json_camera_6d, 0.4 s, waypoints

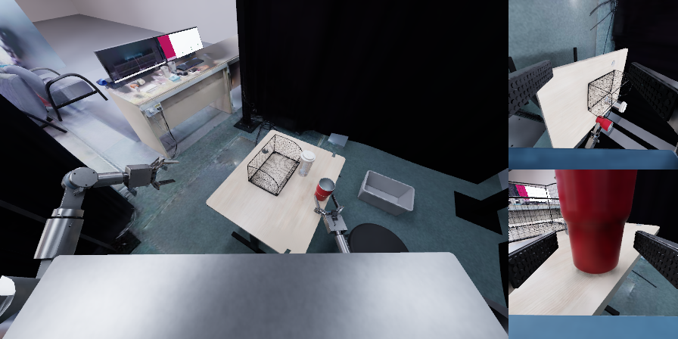R 392 145 982, -7 -74 67, 100 -6 3, 92. L -379 9 845, 51 -9 86, 32 -90 -28, 92. Base. Camera 910, -1 -62 -78
{"right": {"position": [0.392, 0.145, 0.982], "rotation": [-0.015, -0.666, -0.746, 0.998, -0.059, 0.033], "gripper": 0.092}, "left": {"position": [-0.379, 0.009, 0.845], "rotation": [-0.801, -0.417, 0.429, 0.318, -0.904, -0.285], "gripper": 0.092}, "base": [0.000, 0.000, 0.000]}

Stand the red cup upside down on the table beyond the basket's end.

{"right": {"position": [0.392, 0.134, 0.995], "rotation": [-0.015, -0.666, -0.746, 0.998, -0.059, 0.033], "gripper": 0.092}, "left": {"position": [-0.379, 0.009, 0.846], "rotation": [-0.802, -0.420, 0.426, 0.321, -0.903, -0.286], "gripper": 0.092}, "base": [0.000, 0.000, -0.001]}
